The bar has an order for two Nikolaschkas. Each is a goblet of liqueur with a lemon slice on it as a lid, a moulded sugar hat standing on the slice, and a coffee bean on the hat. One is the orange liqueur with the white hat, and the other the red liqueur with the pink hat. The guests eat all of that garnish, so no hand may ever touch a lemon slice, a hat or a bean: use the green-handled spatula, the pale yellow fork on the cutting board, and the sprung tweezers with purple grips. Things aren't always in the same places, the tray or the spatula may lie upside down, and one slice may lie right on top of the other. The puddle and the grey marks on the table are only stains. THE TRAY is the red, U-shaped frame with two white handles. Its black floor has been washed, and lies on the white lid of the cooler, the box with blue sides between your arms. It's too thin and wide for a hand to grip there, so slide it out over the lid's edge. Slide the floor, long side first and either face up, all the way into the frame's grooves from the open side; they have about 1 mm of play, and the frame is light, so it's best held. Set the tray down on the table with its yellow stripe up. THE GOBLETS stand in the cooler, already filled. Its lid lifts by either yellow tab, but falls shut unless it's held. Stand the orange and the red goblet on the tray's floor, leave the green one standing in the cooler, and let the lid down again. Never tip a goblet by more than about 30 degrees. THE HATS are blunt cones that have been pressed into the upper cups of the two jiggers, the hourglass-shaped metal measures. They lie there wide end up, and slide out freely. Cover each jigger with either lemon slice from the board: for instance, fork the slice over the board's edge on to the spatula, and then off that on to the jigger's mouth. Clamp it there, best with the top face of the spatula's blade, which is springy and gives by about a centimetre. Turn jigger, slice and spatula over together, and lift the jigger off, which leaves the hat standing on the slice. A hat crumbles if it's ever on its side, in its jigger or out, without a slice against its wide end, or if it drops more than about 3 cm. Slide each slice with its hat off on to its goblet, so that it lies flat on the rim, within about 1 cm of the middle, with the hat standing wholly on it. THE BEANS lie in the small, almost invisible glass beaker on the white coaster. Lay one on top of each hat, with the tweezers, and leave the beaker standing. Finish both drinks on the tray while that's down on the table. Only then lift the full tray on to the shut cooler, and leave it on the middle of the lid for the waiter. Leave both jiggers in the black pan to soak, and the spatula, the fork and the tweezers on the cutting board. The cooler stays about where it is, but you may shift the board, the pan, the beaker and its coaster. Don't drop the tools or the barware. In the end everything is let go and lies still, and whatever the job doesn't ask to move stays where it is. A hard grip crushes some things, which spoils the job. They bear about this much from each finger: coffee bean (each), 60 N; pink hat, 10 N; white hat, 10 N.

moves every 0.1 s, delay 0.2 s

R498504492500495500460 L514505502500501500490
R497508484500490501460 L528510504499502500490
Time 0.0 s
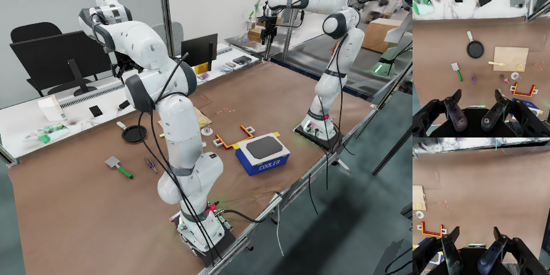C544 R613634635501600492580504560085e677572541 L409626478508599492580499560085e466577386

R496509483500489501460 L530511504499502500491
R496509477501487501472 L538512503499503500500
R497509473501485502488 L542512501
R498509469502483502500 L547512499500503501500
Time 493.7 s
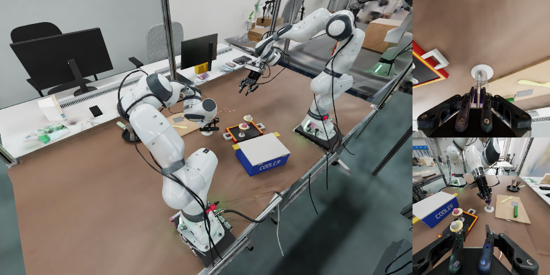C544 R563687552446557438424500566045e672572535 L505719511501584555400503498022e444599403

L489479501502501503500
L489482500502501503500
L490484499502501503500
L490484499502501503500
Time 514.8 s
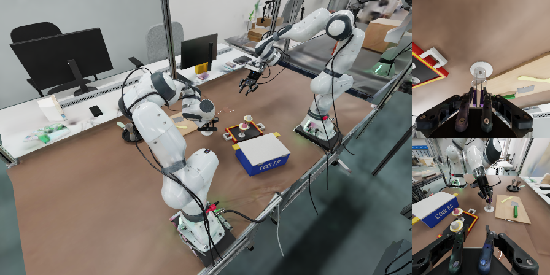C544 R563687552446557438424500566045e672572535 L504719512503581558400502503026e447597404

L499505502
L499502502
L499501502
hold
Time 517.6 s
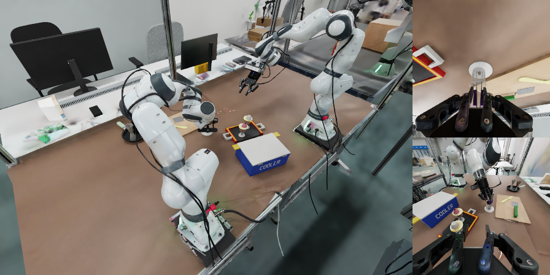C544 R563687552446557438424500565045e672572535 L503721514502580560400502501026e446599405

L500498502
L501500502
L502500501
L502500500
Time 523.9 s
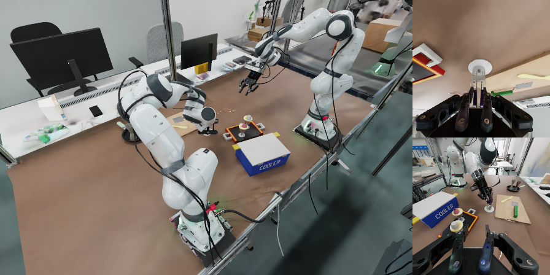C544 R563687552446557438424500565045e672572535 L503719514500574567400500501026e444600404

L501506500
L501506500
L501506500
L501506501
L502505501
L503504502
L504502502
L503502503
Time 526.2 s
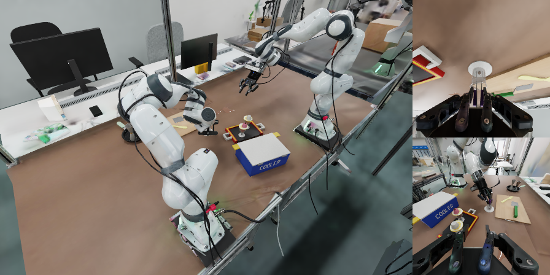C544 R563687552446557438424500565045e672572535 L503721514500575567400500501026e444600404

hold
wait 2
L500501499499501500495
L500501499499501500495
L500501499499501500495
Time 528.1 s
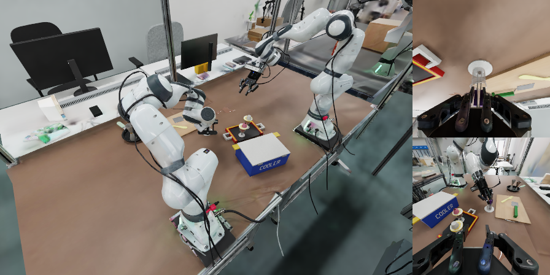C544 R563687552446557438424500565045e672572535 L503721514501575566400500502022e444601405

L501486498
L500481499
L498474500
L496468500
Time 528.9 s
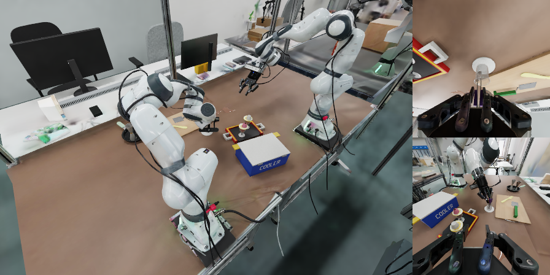C544 R563687552446557438424500565045e672572535 L505715515504576565400504502022e446598403

L491457491502499504500
L491454489502499504500
L494449489502499505500
L497447489501499505500e550452464
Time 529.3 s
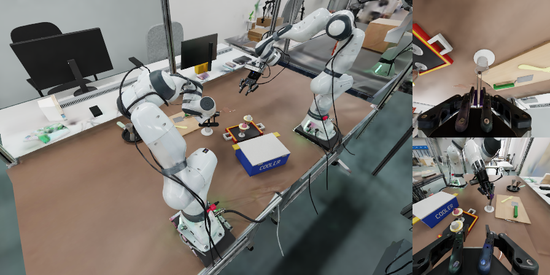C544 R563687552446557438424500565045e672572535 L506704516505575566400505502022e449592398

L509451489501498506500e555455468
L519456490502498507500
L529466491502498507500
L536476491502498507500
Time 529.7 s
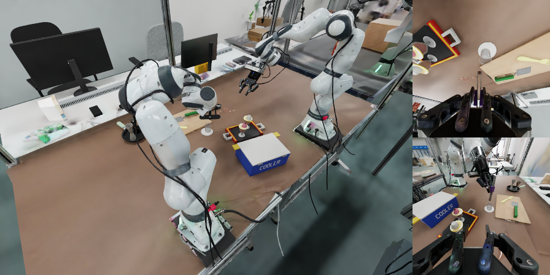C544 R563687552446557438424500565045e672572535 L510690517507575566400506503022e457584393

L527486493501498506500
L527492495501497506500
L528494497501497506500
L522494499501497505500
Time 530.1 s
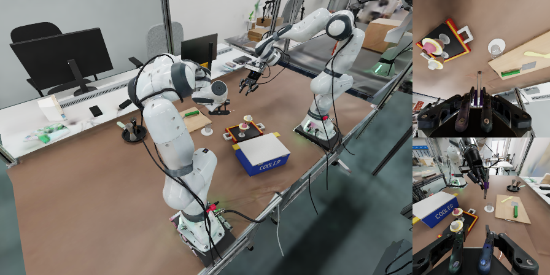C544 R563687552446557438424500565045e672572535 L523684516506575566400505504022e465579392

L528492503502497505500
L532492505503497504500
L528492506503497503500
L533494506502497501500
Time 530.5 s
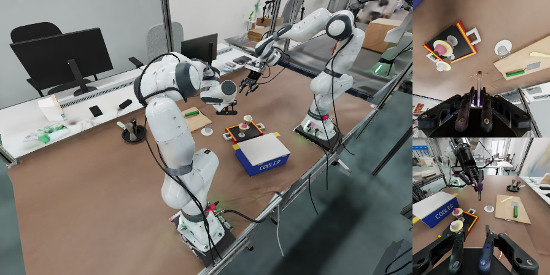C544 R563687552446557438424500565045e672572535 L533684515504575566400502504022e469579393

L536497508502496500500
L530499508501496500500
L534500509501496499500
L537500509501496499500
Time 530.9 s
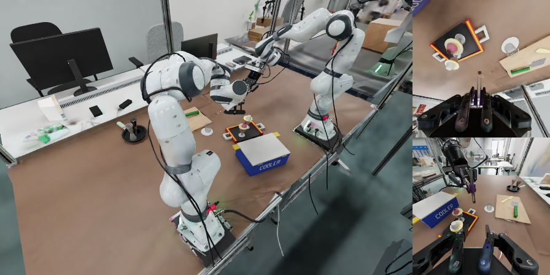C544 R563687552446557438424500565045e672572535 L544682515503574567400500505022e472581397

L530500509501496499500
L534499509501496499500
L537498510502496499500
L531497510502496499500
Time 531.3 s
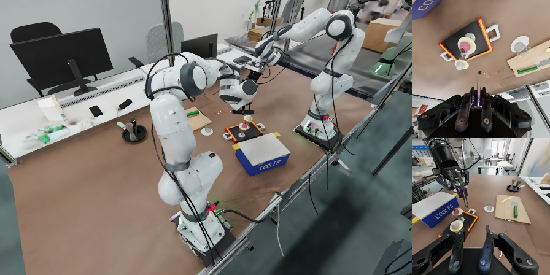C544 R563687552446557438424500565045e672572535 L555683516503574567400500505022e475584403

L531497509502496499500
L528497509502495499500e516510514
L525497510502495499500
L521496509502495499500
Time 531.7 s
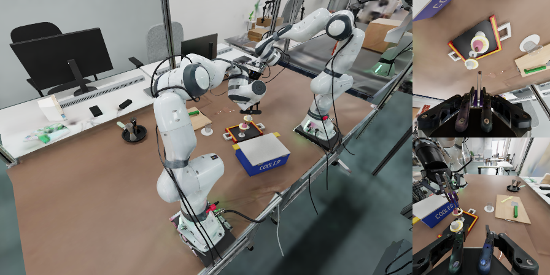C544 R563687552446557438424500565045e672572535 L566684517503574567400500505022e479587408

L513495508502495499500
L507499508502495499500
L503502507502495499500
L501504507502495499500
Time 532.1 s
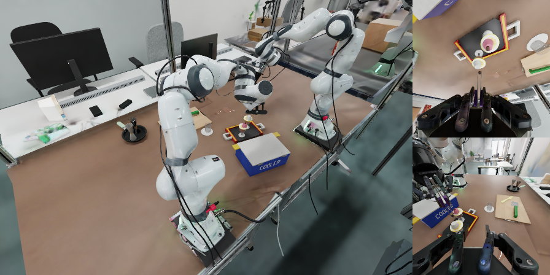C544 R563687552446557438424500565045e672572535 L573684517503574567400500505022e482590411

L502504507503496499500
L503503507503496500500
L503502508504496500500
L504501509504496500500
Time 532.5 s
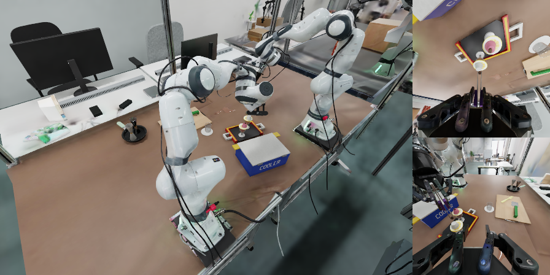C544 R563687552446557438424500565045e672572535 L574687517503576565400500505022e483591412

L502498509505496500500
L500495510505496500500
L499493510505497500500
L498491509505497499500
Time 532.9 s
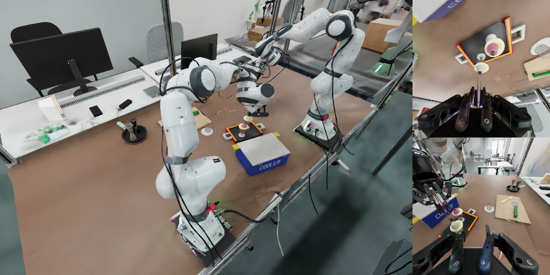C544 R563687552446557438424500565045e672572535 L575690517503576565400500504022e484593414

L498491509505497500500
L498491509505497500500
L498492508505497500500
L498492508505497500500
L498492508505497500500
L498492508505497500500
L498492508505497500500
L498493507504497500500
L500495504503498499500
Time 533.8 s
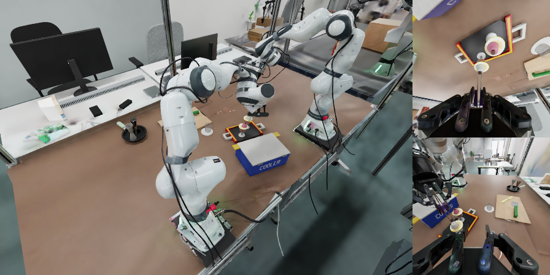C544 R563687552446557438424500565045e672572535 L575689518502575566400500503022e484593414

L501497502
L500498501
hold
hold
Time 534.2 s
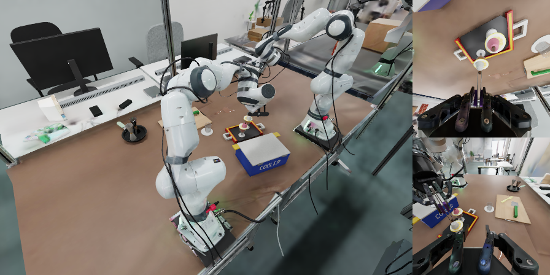C544 R563687552446557438424500565045e672572535 L575688519501573568400500502022e484593414

L500502500
L500505499
L500508499
L500510498
L499511498
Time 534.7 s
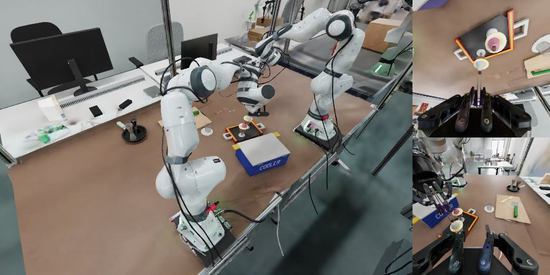C544 R563687552446557438424500565045e672572535 L575688520502573569400501502022e484593414

L499511498
L499510499
L499507499
L499504499
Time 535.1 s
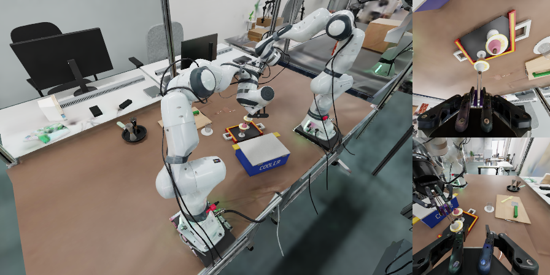C544 R563687552446557438424500565045e672572535 L575691519502573568400501502022e484595415

L499502499
L498502499
L498502499
L498502499
L498502499
L498502499
L498502499
L498502499
L498502499
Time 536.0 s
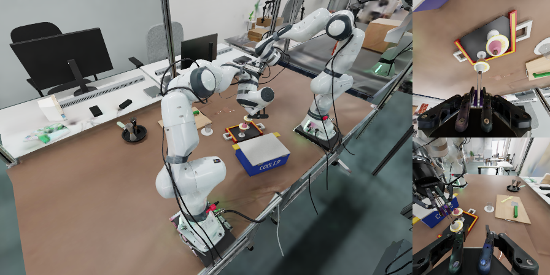C544 R563687552446557438424500565045e672572535 L575692519502573569400501502022e484595416

L498502499
L498502499
L498502499499500500505
L498502499499500500505
L498502499
hold
L502500498
L502500497
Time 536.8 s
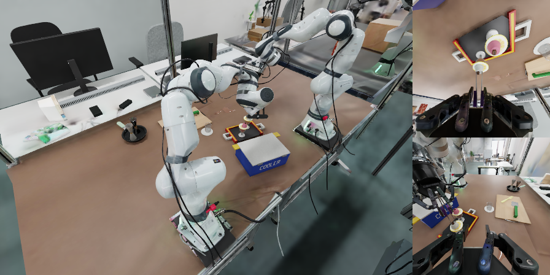C544 R563687552446557438424500566045e672572535 L574692520501573569400501501027e484595416

L502500497
L502500497
L502500498
L502500498
L502500498
L502500498
L502500498
L502500498
L501496498
L501493499
L501489499
L500486500
L496474501499500498500
L492462503499499497500
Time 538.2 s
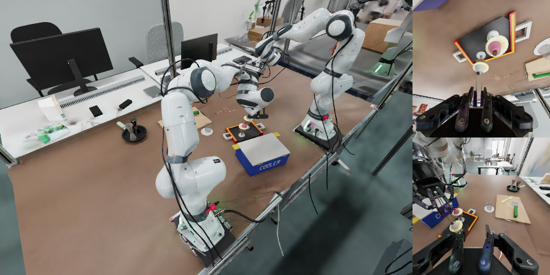C544 R563687552446557438424500565045e672572535 L575692519502573568400502501027e484595415

L477462507498496491500
L463467510498493486500
L451477510496490483500
L446487507495488480500
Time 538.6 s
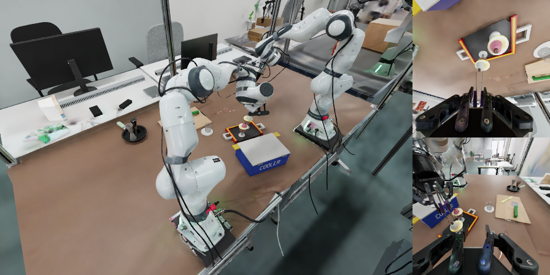C544 R563687552446557438424500565045e672572535 L572686521505575566401510496027e480593413

L447491504493487479500
L450491502493487479500
L453490501492486480500e469493482
L455490502492486480500e469496483
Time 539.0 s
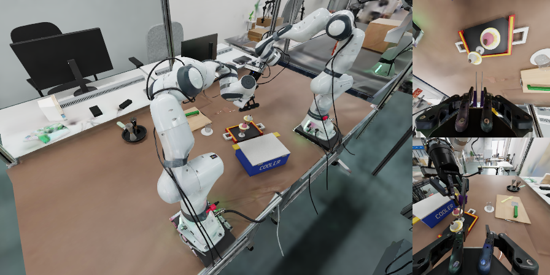C544 R563687552446557438424500565045e672572535 L556685524513578561406529483027e470592410

L456490503491486480500
L457490504491486480500
L458490505491487479500
L459491506490488479500
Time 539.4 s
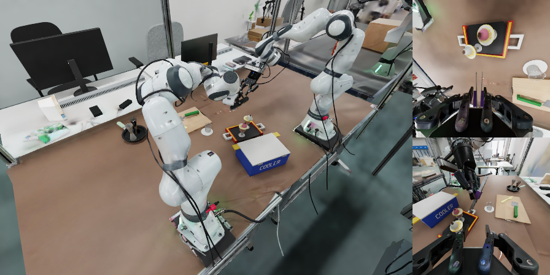C544 R563687552446557438424500566045e672572535 L541685526519581556418544464027e460592406

L460492506490489478500
L460492507490490478500
L461492508490490478500
L461493508490490478500
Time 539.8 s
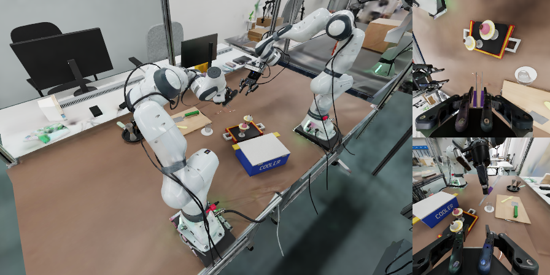C544 R563687552446557438424500565045e672572535 L526685528526582550435553446027e450595403

L462496509489489479500
L463497510489489479500
L465500512488489480500
L467503512488489480500
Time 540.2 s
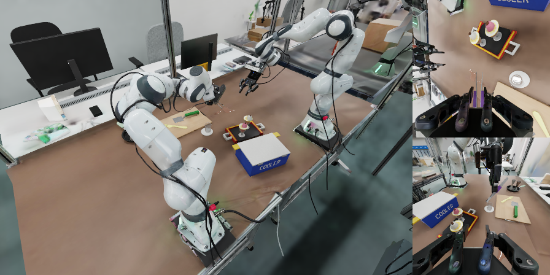C544 R563687552446557438424500566045e672572535 L514687529535582545455557431027e438603401

L469508512487489481500
L471512512487488481500
L473517511486488482500
L474522511486488483500
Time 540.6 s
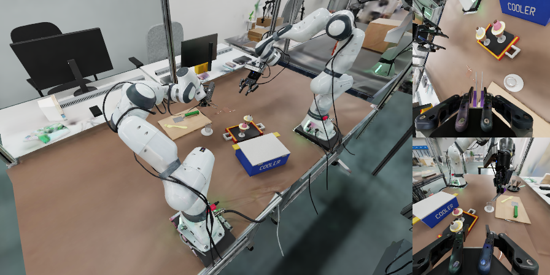C544 R563687552446557438424500566045e672572535 L504693531544582538476551418027e431612401

L475526511485488483500
L476529512484487483500
L477530513483486483500
L478531514483486484500
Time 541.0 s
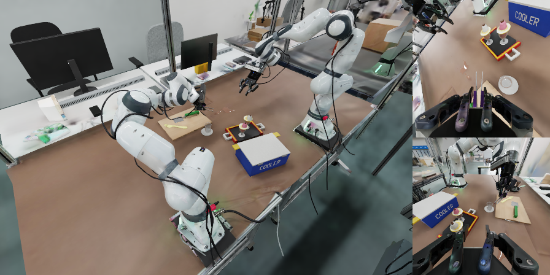C544 R563687552446557438424500566045e672572535 L496704531552580530494539408027e427621402

L479531515483486484500
L478530515483486484500
L478529515484486484500
L479526515485487486500
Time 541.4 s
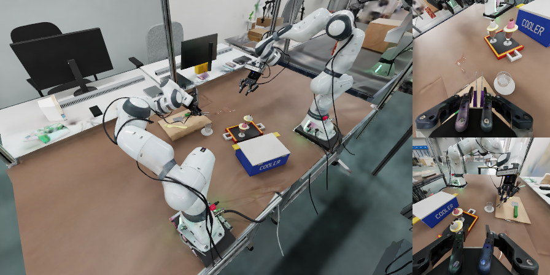C544 R563687552446557438424500566045e672572535 L490716532559577523511520403027e425632405

L483520514488489488500
L488515512492492491500
L492511511495495493500
L494508509497496495500
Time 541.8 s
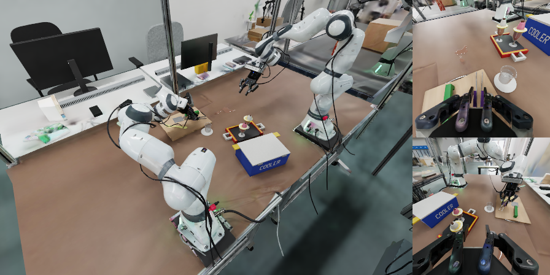C544 R563687552446557438424500565045e672572535 L485727533565573519523505403027e426640408

L494505508498497496500e505507506
L494503508499498497500e504504505
L493499507
L494498508
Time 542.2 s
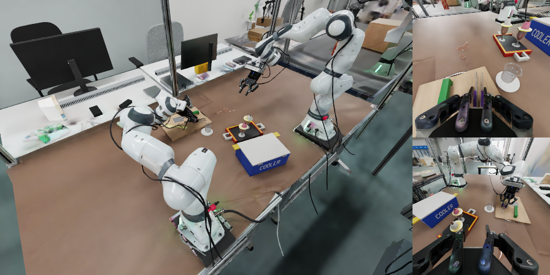C544 R563687552446557438424500565045e672572535 L485731534567572519527500404027e426644409

L494498507
L494500507
L494501507
L495499507502500497500
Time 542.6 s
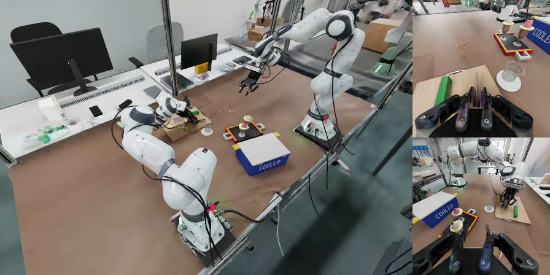C544 R563687552446557438424500565045e672572535 L484733534567572518527499404027e427644410

L495497507502500498500
L495497507502500498500
L495497507503500498500
L495497507503500498500
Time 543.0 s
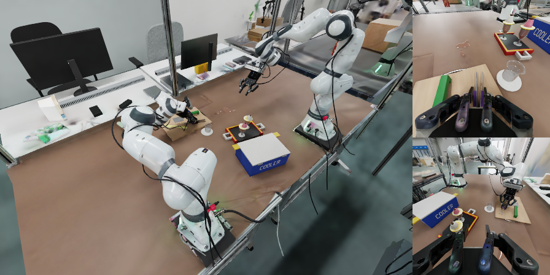C544 R563687552446557438424500565045e672572535 L484734534567572518527499404027e427645410

L495497507503500498500
L495497507503500498500
L495497507503500498500
L495497507
L496497506
L499497504
L500497503
L501497502
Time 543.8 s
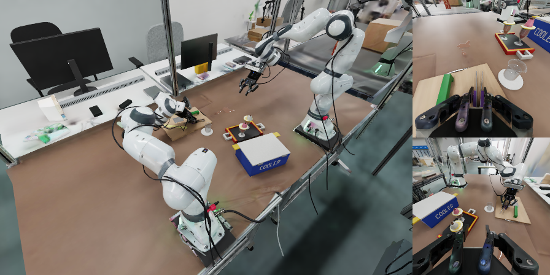C544 R563687552446557438424500566045e672572535 L483734535568571520528500404027e427646410

L501497502
L501497502
L501497502
L501497502
L501497502
L501497502
L501497501
L501497501
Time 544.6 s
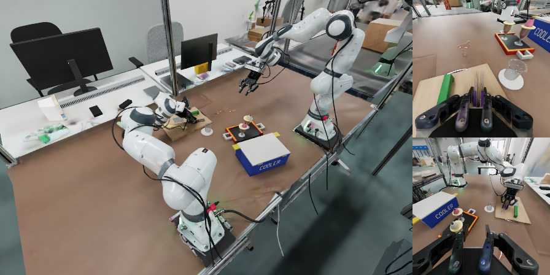C544 R563687552446557438424500565045e672572535 L483734535568571520527501404027e427646410

L501497500
L500497500
L500497500
L500497500
L501497500
L501498500
L501498499
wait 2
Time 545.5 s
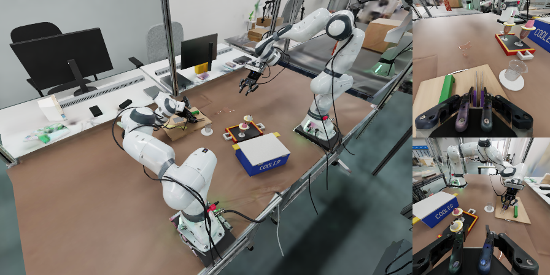C544 R563687552446557438424500566045e672572535 L483733536568570520527501404027e427646410

hold
R501500493499503496489 L500499499499500500515
R501500487499507491489 L500499499499500500515
R503500479498511485489 L500499499499500500514
R505501473498515480500
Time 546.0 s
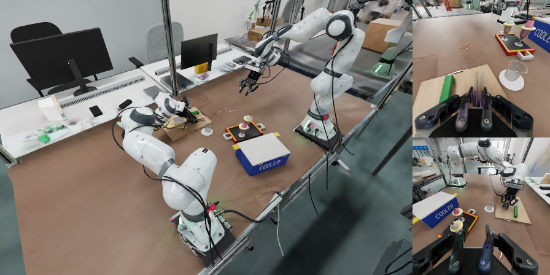C544 R563686551447557438425503566035e672571534 L483733536568570520527501404039e427646410

R509501470500517478500 L500487498
R512502470501519477500 L500474498
R517502473502520477500 L503462495496497502492
R520503477502521477500 L504455489492494503492
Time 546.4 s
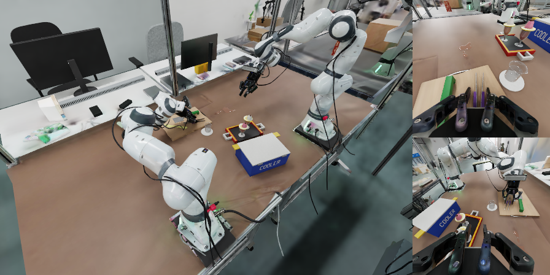C544 R562686542451563440436520574034e673571526 L484731537569570521527502404041e427645410

R518503486503516484500 L502465484491494504493
R520504488503517484500 L507472475487491507500e502446490
R521505488502519483500 L511478469483487508500e506439490
R524505487502521481500 L514482466480483509500
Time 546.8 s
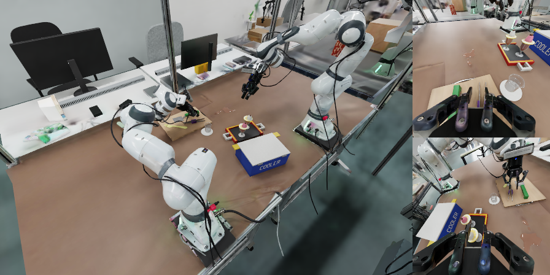C544 R565686535455572446452531582034e676570513 L487719539568570522533498406034e428638410

R527505485503522481500 L513485466480481511500
R528505488504521482500 L512489466480479513500
R529505490505519483500 L512491467481478513500
R529505493505519484500 L512494468482477514500
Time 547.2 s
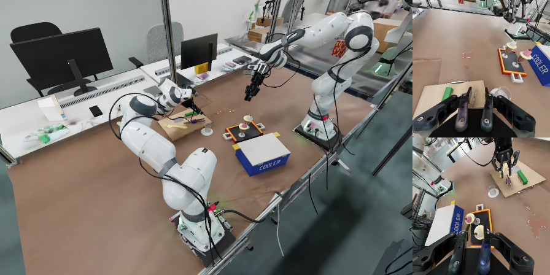C544 R569686529460578452474541588034e680572503 L494712533562576518547482413034e431626409

R530506494505519484500 L512496469483477514500
R532508494505520483500 L511498469484476514500
R534510495505521482500 L510499469485475514500
R536514497506523481500 L509500470486474514500
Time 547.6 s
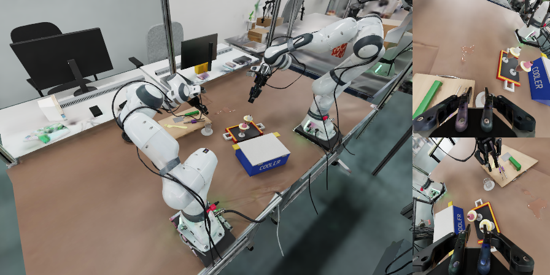C544 R574686524463583459495543590034e685575491 L503709526553583516564473429034e438613408

R536516499507524481500 L508501470486474514500
R536519503508524482500e522525459 L508501470487474514500
R535520505508524482500e519525462 L508501471488474514500
R534523508508525483500 L508501472489474514500
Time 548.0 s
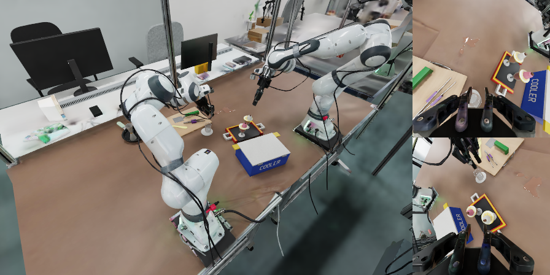C544 R580689520469589466521541589034e690579482 L511709519543590513581469450034e448602408

R532524511509525484500 L507500473489474515500
R531527514510526485500 L507500473490473515500
R530528516511526485500 L507500474491473514500
R529529519512526485500 L506500473491473514500
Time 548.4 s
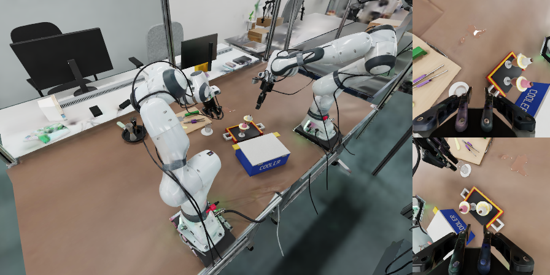C544 R587695518476593474547535581034e693584475 L520710512531594509592472473034e459595408

R528529521512526486500 L505501473491473514500
R526529524512527486500 L504502473492473515500
R526528526512527486500 L504503474493473515500
R525528526512526486500 L503505476494473515500
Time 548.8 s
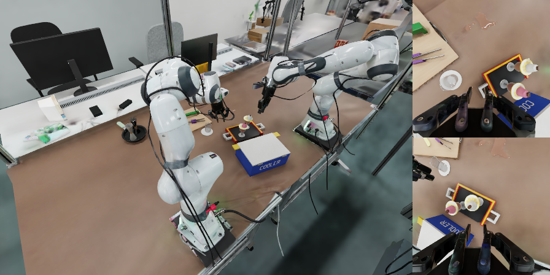C544 R593703518483597483569524568034e693588470 L528712506521598505598479499034e470590408

R524526526512525487500 L500505478495475515500
R520521524511519489500 L493503484497480513500
R516519523510515491500 L488504489499485512500
R513517522509511493500 L483505494500489511500
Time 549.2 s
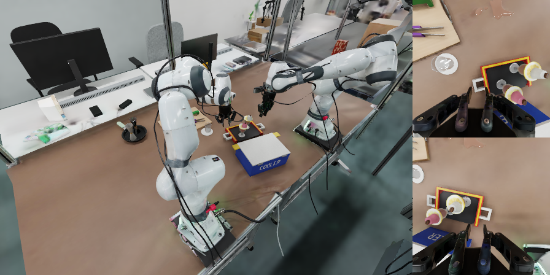C544 R598711519492599490585512552034e691591466 L536715499512599500597489523034e478589409

R511516521508509494500 L481505496501491510500
R509514520508508496500 L482505497501492509500
R507512518507507496500 L484505498501493508500
R506511516506507497500 L485505497501493507500
